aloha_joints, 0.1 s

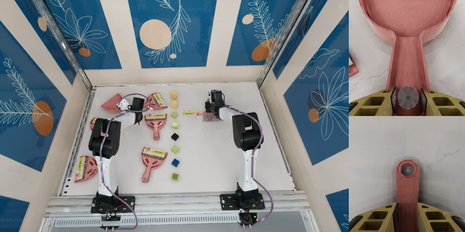R joints 10 126 82 -2 5 7, 557 -225 19, 70 2 -72, 3 -100 -1, 17. L joints -14 122 78 -14 -39 -48, 494 295 32, 54 52 -66, 72 -70 3, 23. Camera -140 6 974, 55 0 -84, -2 -100 -1
[-0.237, 2.127, 1.355, -0.247, -0.686, -0.832, 0.25, 0.175, 2.203, 1.437, -0.027, 0.095, 0.117, 0.19]

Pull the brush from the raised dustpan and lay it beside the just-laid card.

[-0.246, 2.157, 1.372, -0.326, -0.693, -0.865, 0.00, 0.168, 2.206, 1.435, 0.002, 0.125, 0.129, 0.00]
